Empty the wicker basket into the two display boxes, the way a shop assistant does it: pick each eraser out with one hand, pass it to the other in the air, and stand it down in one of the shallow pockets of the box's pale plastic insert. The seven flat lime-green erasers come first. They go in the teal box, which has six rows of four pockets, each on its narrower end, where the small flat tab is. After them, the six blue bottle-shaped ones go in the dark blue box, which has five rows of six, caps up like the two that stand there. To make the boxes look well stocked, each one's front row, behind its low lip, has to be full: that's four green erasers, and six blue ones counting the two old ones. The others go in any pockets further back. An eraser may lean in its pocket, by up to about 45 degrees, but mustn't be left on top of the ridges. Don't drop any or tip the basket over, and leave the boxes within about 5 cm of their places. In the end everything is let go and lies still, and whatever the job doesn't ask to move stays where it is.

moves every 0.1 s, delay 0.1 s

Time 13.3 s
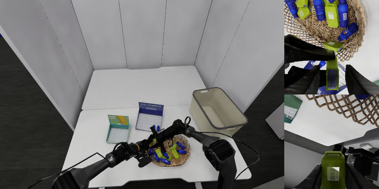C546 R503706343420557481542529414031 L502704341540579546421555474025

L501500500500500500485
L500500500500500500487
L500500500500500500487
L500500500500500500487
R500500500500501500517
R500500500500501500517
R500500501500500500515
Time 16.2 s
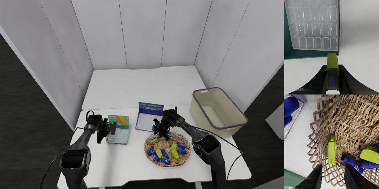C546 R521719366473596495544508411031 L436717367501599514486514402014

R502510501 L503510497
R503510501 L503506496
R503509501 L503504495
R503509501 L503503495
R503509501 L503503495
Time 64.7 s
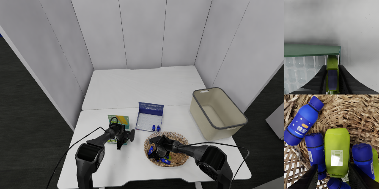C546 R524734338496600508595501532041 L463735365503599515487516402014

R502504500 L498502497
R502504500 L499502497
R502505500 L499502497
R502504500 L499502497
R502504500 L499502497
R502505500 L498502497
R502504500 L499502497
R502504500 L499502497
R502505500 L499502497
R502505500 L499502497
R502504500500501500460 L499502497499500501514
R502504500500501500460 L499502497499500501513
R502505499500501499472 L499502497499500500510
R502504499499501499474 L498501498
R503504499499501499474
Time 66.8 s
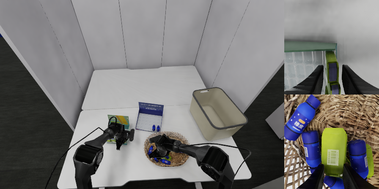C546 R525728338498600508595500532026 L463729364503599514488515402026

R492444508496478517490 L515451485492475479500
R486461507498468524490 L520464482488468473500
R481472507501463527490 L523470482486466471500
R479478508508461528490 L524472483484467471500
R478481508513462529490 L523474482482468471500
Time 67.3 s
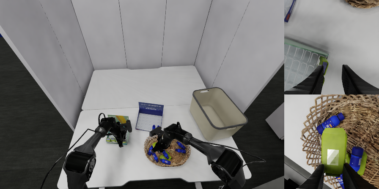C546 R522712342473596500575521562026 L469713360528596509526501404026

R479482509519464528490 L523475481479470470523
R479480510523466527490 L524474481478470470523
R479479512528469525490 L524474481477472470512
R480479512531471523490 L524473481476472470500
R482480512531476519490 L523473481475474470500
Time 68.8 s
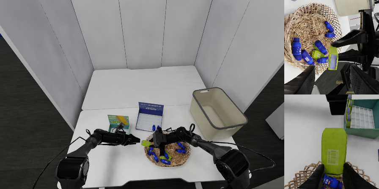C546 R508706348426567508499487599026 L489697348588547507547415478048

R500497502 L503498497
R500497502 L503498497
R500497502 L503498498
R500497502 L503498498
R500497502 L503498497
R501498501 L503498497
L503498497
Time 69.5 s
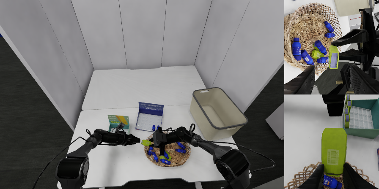C546 R508706349425566509501487599026 L490697348588547507547415478048

L503498497
L503498497
L503498498
L502498498
L502498498
L501498499
L501498499
L501498499
L501498499
L501498499
L501499499
hold
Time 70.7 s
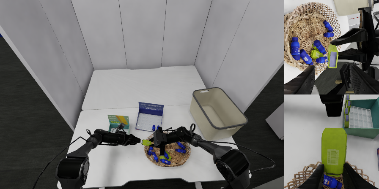C546 R508706349425566509501488599026 L490697348588547506547414478048

hold
hold
L509503501503504502500
L518507502505507504500
L523509503506507505500
L521512505505504505500
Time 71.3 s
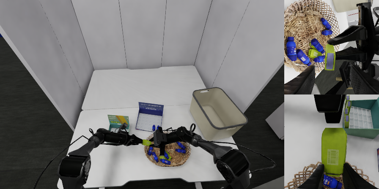C546 R508706349425566509501488599026 L494698347588547502546415474048

L516512505504501504500
L512510505503500503500
L507507506502499502500
L505504506
L502502507502498501500
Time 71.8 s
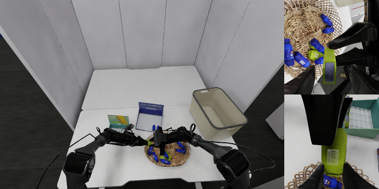C546 R508706349425566509501488599026 L501701347587550499547417470048

L500501507502498501500
L499500506502498501500
L499500506502498501500
L499500506502498501500
L499501506502498501500
L499501506
L499501506
L499501505
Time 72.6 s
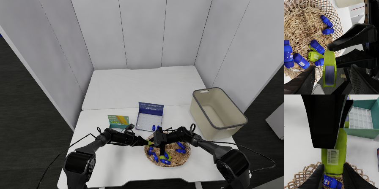C546 R508706349425566509501488599026 L501702347587549499547417470048

L499501505
L499501505
L498501505
L498501505
L499500504
L499500504
L499500504
L499500504
L499500504
L499500504
L499500503
L499500502
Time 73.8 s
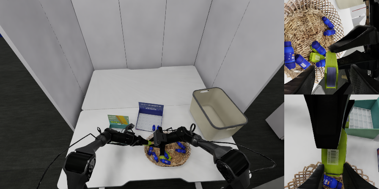C546 R508706349425566509501488599026 L501702348587550501548418470048

hold
hold
L500500501500500500460
L500500501500500500460
L500500501500500500466
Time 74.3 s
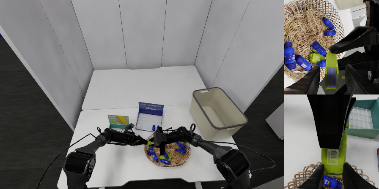C546 R508706349425566509501488599026 L501702348586550501548418470025

L500499499500500500486
L500499499500500500487
L500499499500500500487
L500499499500500500487
R499501500500500499517
R499501500500500499517
R500500500500500500514
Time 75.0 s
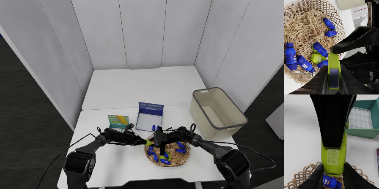C546 R508706349425566509501488599034 L501702349586551502549418470014

R500500501
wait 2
R508493499 L492494499
R516486497 L483489499
R525485496491504496500 L467489504506504504490
R530489495482509492500 L455490508513508509490
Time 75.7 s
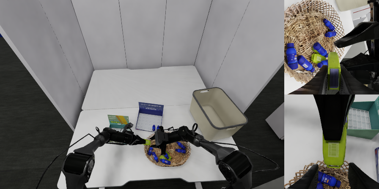C546 R511703348425565509502488599041 L498700349586551503549419469014

R528499496473516486500 L450496514521514515490
R524505498469521482500 L450501518527519520490
R521510499470526478500 L452506519529522523490
R520514500471529474500 L452509520528524525490
R519516500475531472500 L452511521526525527490
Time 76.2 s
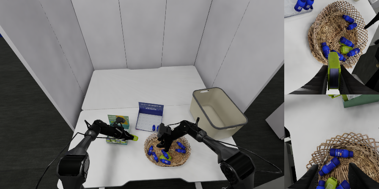C546 R521703347441581499527521594041 L480699356573568506556446437014

R519516500479533470500 L451512522523525528490
R520515501486535468500 L450514522520526529490
R520514501491536467500 L449514522518527529490
R518514502496533470500 L449514522516528530490
R515514503500530473500 L448514523514528531490
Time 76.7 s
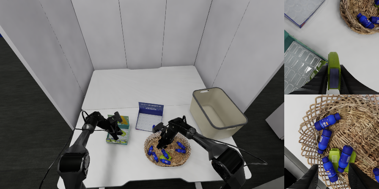C546 R528708345478597495574520564041 L462702365545589511539491408014

R511520504502519482500 L447514523511529532490
R507524505502511488500 L447514524509529532490
R504521505501504494500 L452519522505526529490
R502518504501502497500 L459524520503523526490
R500511504 L474528514501515517490
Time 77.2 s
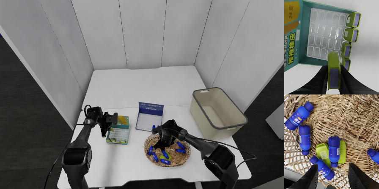C546 R531715344498600496589504546041 L442707374511598513500514401014

R500507504 L486530510500509509490
R500505504 L495524507501504504490
R500504503 L498520503
R500504503 L498514501
R501504503 L498509501
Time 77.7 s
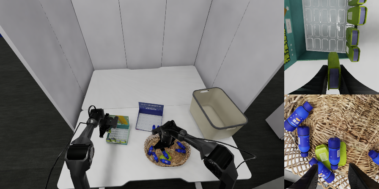C546 R531717344498600496589503545041 L438715376502599514489514402014

R500503503 L498507500
R500503504 L498507500
R500503504 L498507500
R500503504 L498506500
R500503504 L498506500
R500503504 L498506499
R500502503 L498506499
R500501502 L498506500
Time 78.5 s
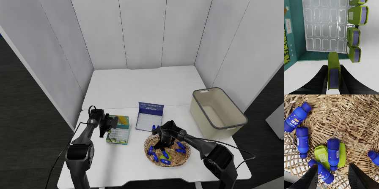C546 R531717345499600497589503546041 L438716377502599514489514402014

L498507500
L498506500
L498506500
R500510500 L498514505497501501490
R501519499500499499500 L499521510496501502490
R501530498 L499532509496501502490
R501536498 L499538506498501501490
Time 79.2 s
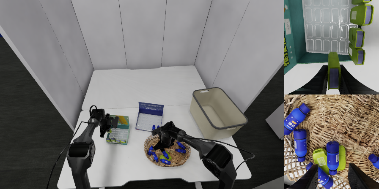C546 R532721345499600498589502546041 L438719378502599512489512401014

R501533499 L498537503
R500528499 L498534502
R500520500 L498528501
R500515500 L498523500
R500510500 L498518499
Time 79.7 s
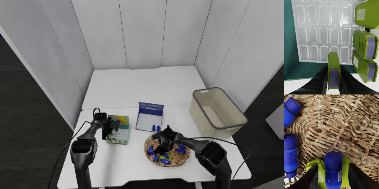C546 R532733344500600498589501547041 L438731379502599511488511401014

R501507500 L498515498
R501504500 L498513498
R501502500 L498511498
L498509498
L498508499
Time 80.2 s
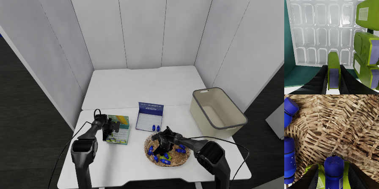C546 R532735345499600498588501547041 L438734379502599511488512401014

L498507499
L499507499
L499506499
L499506499
L498506499
L498506499
L499506499
L499506499
L498506499
L498506499
L498506499
R500500499500500500460 L499506499499500501514
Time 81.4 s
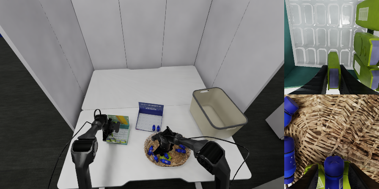C546 R532735344500600498588501547041 L438734379502599511488511401014

R500500500500500500460 L499506499499500501513
R500500500500500500473 L499505499499500501510
R500500500500500500478 L499504499
R500500500500500500479 L499504499
R500500500500500500479 L499504499
R500492500 L499495498
R500484500 L498486497
R506478511 L498471495
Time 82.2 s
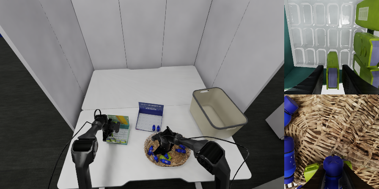C546 R532735344500600497588501547021 L438735379502599511488511401026

R510472524502500501490 L499458495
R517478540503500502490 L498457496
R523487549504500502490 L498464495
R521504541504499502490 L498476495499500500522
R516519530 L498483495499500500522
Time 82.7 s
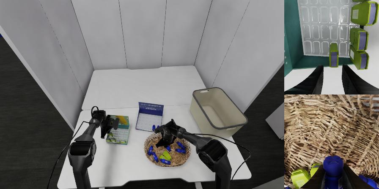C546 R537729356498600500589502545021 L438722378502599512487512401031

R507523516 L498489497499500500512
R501521510 L498492498
R499514505 L498494499
R499510503 L498495499
R500505502 L498495499
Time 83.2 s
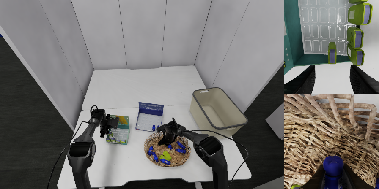C546 R540738361498600501589502546021 L438720378502599511487511401047

R500501502 L498495499
L498495499
L498495499
L499496499
L499497500
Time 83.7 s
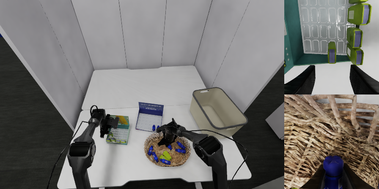C546 R540739361498600501589502546021 L438719377502599510487511401047

hold
hold
hold
hold
R500499501501500500514
R500499501501500500512
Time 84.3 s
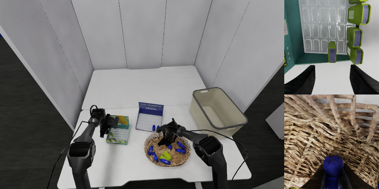C546 R540739361498600501588502547022 L438718377502599511487511401047

R500499500500500500510
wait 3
R500490499
R500481499
R500465495501500500500
R499453490
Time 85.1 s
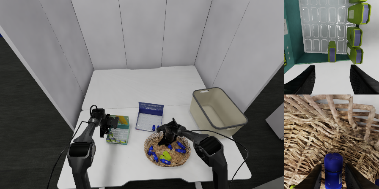C546 R540736361498600501588501547032 L437718377502599511487511401047

R497457472505498501500
R495466456508496501500
R494482448509495502500
R494492452509495503500
R494496465508496504516
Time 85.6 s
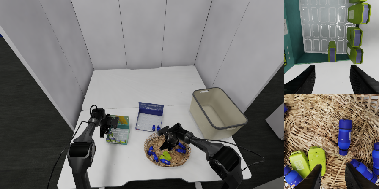C546 R540722347496600508586499551032 L437718377502599511488511401047

R494497474507496504516
R495498483506497503509
R496498488504498502500
R497499494
R498499497
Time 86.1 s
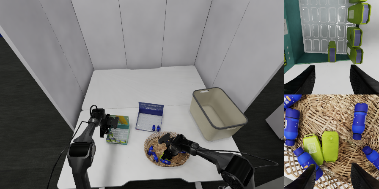C546 R539721338492598516583498555047 L437718377502599511488511401047

R498499498
R498499499
R498500499
R498500499
R498500499
R498500499
R498500499
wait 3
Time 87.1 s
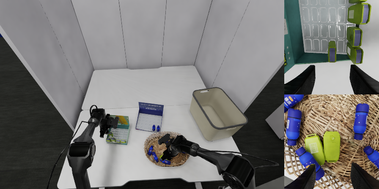C546 R539721338492598516583498555047 L437718377502599511488511401047

hold
hold
R496504507500500501494
R492509514500500502494
R487515522
R483518529499500503500
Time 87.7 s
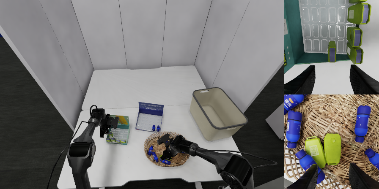C546 R538723339491598517583498556043 L437718377502599511488511401047

R483522531499500504500
R485525531499500504500
R489526522500500503500
R492525515
R494520509
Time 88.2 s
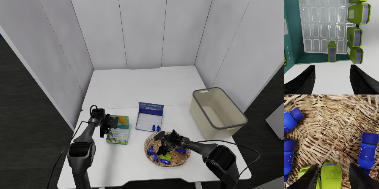C546 R532733348489598516583501556043 L437718377502599511488511401047

R496516507
R500510503
R502506501
R505504497
R507504493
